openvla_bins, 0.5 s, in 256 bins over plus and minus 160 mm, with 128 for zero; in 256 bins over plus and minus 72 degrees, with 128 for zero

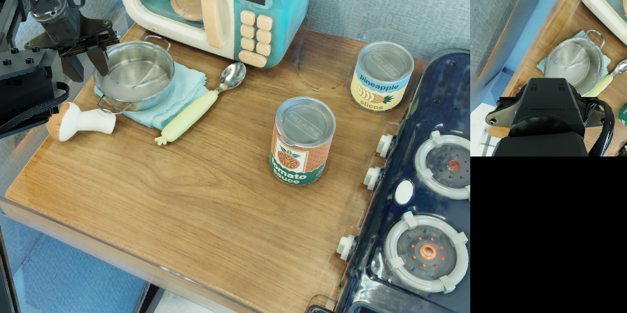R -172 -106 686, 22 49 84, 97 -24 -11, 22. Camera 594, 0 -53 -85

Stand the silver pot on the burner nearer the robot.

129 131 133 127 128 126 104
